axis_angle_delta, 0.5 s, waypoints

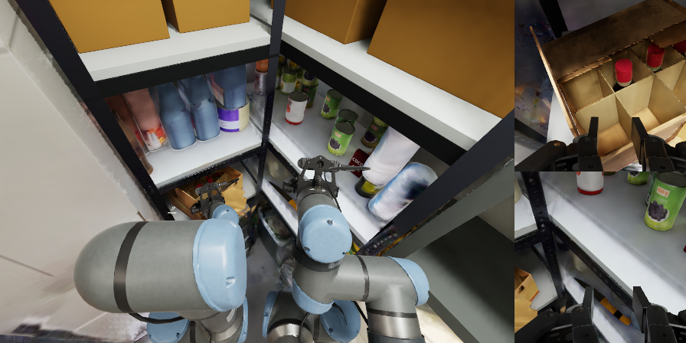R 303 -147 508, 80 -17 -58, -17 -98 5, 37. L 418 209 207, 62 41 -67, 44 -89 -13, 31. Camera -70 18 998, 64 -4 -77, -2 -100 3

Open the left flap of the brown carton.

right position: -0.2 1.0 0.2; rotation: 0.70 0.00 -0.71 1.6; gripper: 3.7
left position: -2.2 1.6 0.2; rotation: 0.62 0.42 -0.66 6.7; gripper: 3.2
